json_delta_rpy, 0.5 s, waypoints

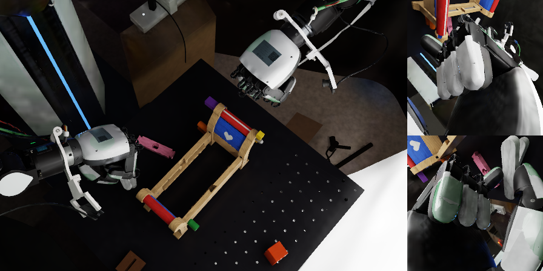R 319 -101 56, -9 18 -98, -27 -95 -15, 14, tips 38 93 69, 39 54 71, 24 75 5, 40 72 -8, 55 70 -19. L 439 201 165, -23 4 -97, -16 -99 0, 25, tips 17 -98 81, 18 -47 82, 14 -73 18, 31 -73 7, 48 -74 -3. Camera 647 -201 913, -28 30 -91, 73 68 0

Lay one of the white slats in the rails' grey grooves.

{"right": {"position": {"x": 75.2, "y": 88.3, "z": 43.5}, "rotation": {"roll": -1.2, "pitch": -4.5, "yaw": 35.0}, "grip": 0.00, "thumb": {"thumb_x": 0.0, "thumb_y": 0.1, "thumb_z": 0.0}, "middle": {"middle_x": -0.4, "middle_y": -0.1, "middle_z": -0.5}}, "left": {"position": {"x": -13.4, "y": 13.8, "z": 0.3}, "rotation": {"roll": -0.5, "pitch": -1.6, "yaw": 0.0}, "grip": 0.32, "thumb": {"thumb_x": 0.0, "thumb_y": 0.5, "thumb_z": -0.1}, "index": {"index_x": 0.0, "index_y": -0.4, "index_z": -0.1}, "middle": {"middle_x": 0.0, "middle_y": 0.0, "middle_z": 0.1}, "ring": {"ring_x": 0.0, "ring_y": 0.0, "ring_z": -0.1}}}
